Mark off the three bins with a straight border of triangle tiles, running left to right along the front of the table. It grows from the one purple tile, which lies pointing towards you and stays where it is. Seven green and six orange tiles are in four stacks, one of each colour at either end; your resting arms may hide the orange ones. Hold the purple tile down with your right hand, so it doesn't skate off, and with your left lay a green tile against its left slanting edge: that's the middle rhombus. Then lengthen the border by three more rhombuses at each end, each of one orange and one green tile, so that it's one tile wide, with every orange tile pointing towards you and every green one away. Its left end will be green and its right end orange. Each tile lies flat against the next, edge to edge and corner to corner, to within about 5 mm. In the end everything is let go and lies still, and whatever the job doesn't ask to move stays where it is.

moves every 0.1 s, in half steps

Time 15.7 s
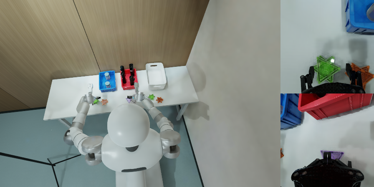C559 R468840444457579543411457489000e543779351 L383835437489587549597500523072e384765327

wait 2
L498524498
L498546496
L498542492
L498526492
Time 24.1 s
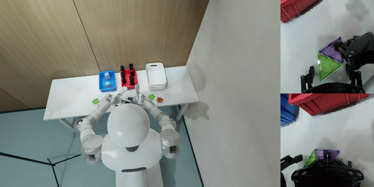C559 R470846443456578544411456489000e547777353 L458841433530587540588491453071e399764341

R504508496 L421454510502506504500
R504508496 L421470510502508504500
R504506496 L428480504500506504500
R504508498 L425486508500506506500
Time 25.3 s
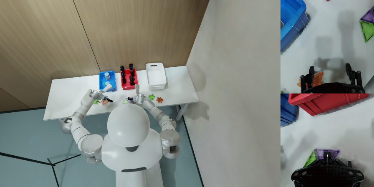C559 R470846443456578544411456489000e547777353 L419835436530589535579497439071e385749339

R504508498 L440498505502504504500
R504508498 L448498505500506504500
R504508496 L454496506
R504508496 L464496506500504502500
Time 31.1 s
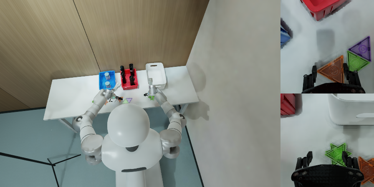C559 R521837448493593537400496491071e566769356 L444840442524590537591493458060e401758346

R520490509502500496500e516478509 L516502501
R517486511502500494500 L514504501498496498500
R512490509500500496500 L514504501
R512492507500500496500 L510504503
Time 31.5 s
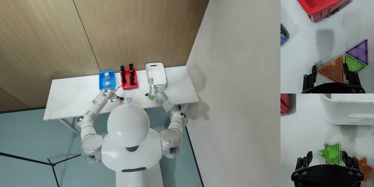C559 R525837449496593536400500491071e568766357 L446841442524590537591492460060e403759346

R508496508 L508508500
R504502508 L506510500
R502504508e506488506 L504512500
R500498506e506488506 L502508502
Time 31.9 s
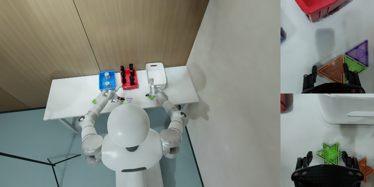C559 R526839449497593536400500491071e568765358 L447843442524590537591492460060e405760347

R502492508
R496490508
R494490508
R494490508
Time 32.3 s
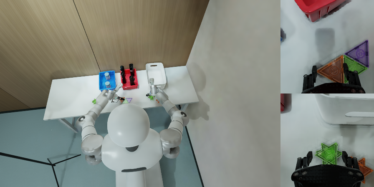C559 R527839449498593536400501491071e568765358 L448843442524590537591492460060e405760347

R494492506
R494494504
R496496504
R496496502
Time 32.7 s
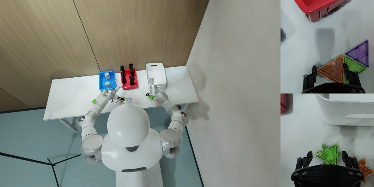C559 R526838450497593537400500491071e568764358 L448843442524590537591492460060e405760347

hold
hold
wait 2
R500522498 L502506496
R498544496 L504514494500502498500
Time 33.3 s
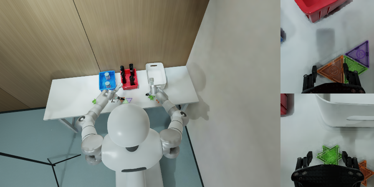C559 R526840450496592538400500491071e568765358 L448843442524589538591492460060e405760347

R501544490 L504516494
R500528492 L502514496
R502514496500500500484 L502508496498500500514
R502508496500500500484 L502504496498500500512
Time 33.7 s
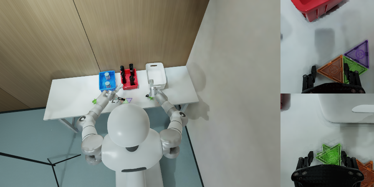C559 R525844449496593538400500491063e567766358 L449845442525589537591491459066e406761347

R502506496498500500489 L498504496498500500509
R504504498 L500502498
R504504498
R504504498
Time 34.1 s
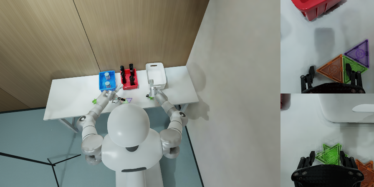C559 R525844449496593537400500491059e567766358 L449845442525590537591491459071e406761347

R502504498500500498506
R502496498 L500492500
R502490498 L500484500
R490482495500496502500 L488464499502496500500
R484478497500494502500 L476448499502492500500
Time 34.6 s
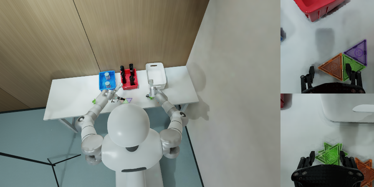C559 R525843448496593537401500490059e567766358 L447840441524590537592492461071e403760346

R466480494500490502500 L454458498502490500500
R454482494500486502500 L438472495504488500500
R452488493502486504500e497486510 L442486493502490500500
R452490493502488504500e495488510 L442496491502492500500
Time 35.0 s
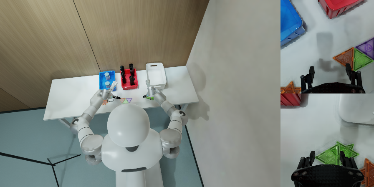C559 R517841446492593536402498481059e566765359 L435835441520589541594493467071e395759341

R454492492500488500500 L436498491502490502500
R446494489500486502500 L428502492502488502500e465486480
R442494489502486504500 L432500492502488500500e467484482
R446494489502486502500 L424498494502490502500
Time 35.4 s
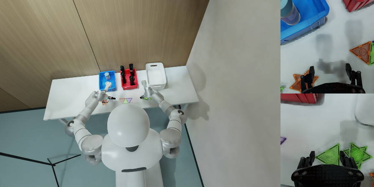C559 R508841444487593534404497473059e564764360 L422835439516589543597495475071e388757337

R445494487500486502500 L428498494502490502500
R444494489500486502500 L428502494502488502500
R446494489500486502500 L430502492502488502500
R446496489500488502500e481486513 L430502492502490502500
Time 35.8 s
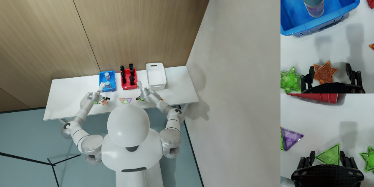C559 R497841441483593532407495464059e560764361 L407834438511588546598497482071e383755333

R448496489502488502500e481484513 L428502492502490502500
R448494491502486502500 L426502492502488502500
R448496491500486502500 L426502492502488502500
R450498491500488502500 L432502494502490500500
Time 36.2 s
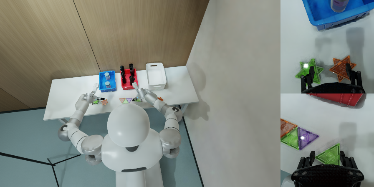C559 R487841438479593530411494455059e555762363 L393834437507588548599498489071e380754330

R456498492502490502500 L440502495502490500500
R464500492502490502500 L450502493502490502500
R470500496500492502500 L460502494502494502500
R478498499 L472504497500496500500
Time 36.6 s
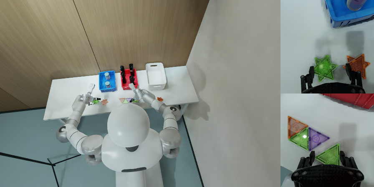C559 R480841436476593528414493450059e552761364 L384834436503587549600499495071e378753328

R482498499502496500500 L474504497500494500500
R484500499502494500500e491484510 L480500499
R484502499500494502500e491482510 L482500499502496500500
R488498503 L482500497
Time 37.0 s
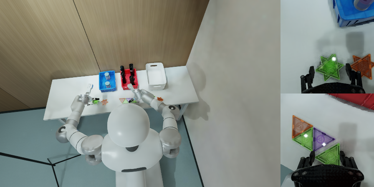C559 R478842436474593527415492447059e550759365 L380834436502587550600500497071e377753328

R492504502 L488508497
R492508502 L492514498
R494510500 L496516498
R494506498 L498512498
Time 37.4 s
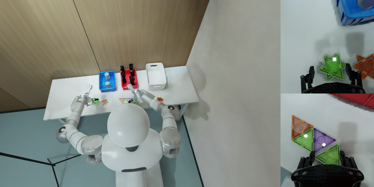C559 R477844436474593528415492447059e549760365 L378836436502587550600500498071e377754328

R496502500 L500506498
L500504498
hold
R496498500
R496498500
R496498500
R496498500
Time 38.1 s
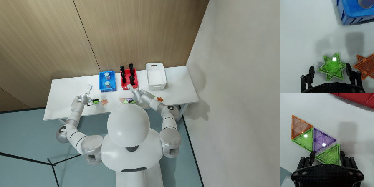C559 R477844436474593528415492447059e548760365 L378837436502587550600500498071e378754328

hold
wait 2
R496506502 L500522500500498500500
R494512502 L500542500
R498514500 L504538496
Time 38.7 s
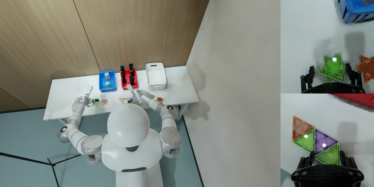C559 R475845436474592528416492447059e547760365 L378841436501586550600500498071e379756329

R500512500 L502522498
R500506500500502498514 L500508500500500500484
R502504500500502498512 L500504498500500500484
R500502498498500500509 L500500500500500500490
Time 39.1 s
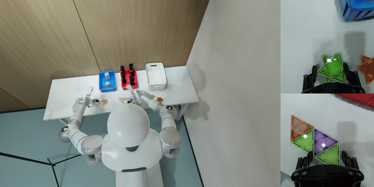C559 R475846436475593528415493447069e546760365 L379843436501586550600499498060e380756329

hold
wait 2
L500500500500500500506
R502492500 L500494500
R500484500 L500486500
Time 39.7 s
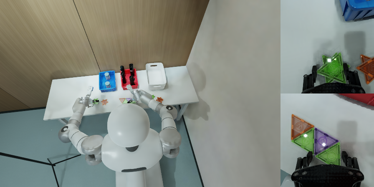C559 R475846436475593527415493447070e546760365 L379843435501587550600500498060e380756329

R512464503502504500500 L508480500500496500500
R524450505500506500500 L518474503502492498500
R546456506500508500500 L540482502502490496500
R564468507500512498500 L550490497500486498500
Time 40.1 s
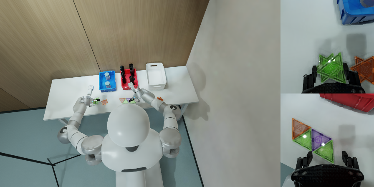C559 R482837436477593529413494452070e553758365 L383839435497587550600500506060e379757327

R556484505500510498500 L546494498500490498500
R554494503498508500500e542486498 L552496499502492496500
R564498501498510500500e548484497 L554498499502488496500
R572496510500510496500 L560500499500490496500
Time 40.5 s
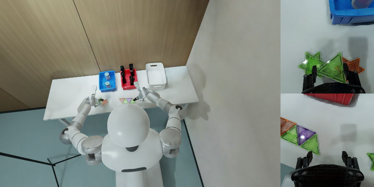C559 R494836437480594529409494458070e563757364 L392839435494587550599499514060e381761327

R568498506500508496500 L558498499500490496500
R570498506500510498500 L560498499502490496500
R568500506500510498500 L558498499502490496500
R568502504498510498500 L558500499500490496500
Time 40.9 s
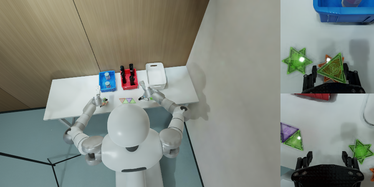C559 R507836438484594530407496464070e571756362 L403839434491587549597497522060e385765327

R570502502498510498500 L560498499502488496500e532532504
R568502504500510498500 L558498499502490496500e532532504
R566502501498510498500 L560500497500490496500
R570500502498510498500 L560498499500488496500
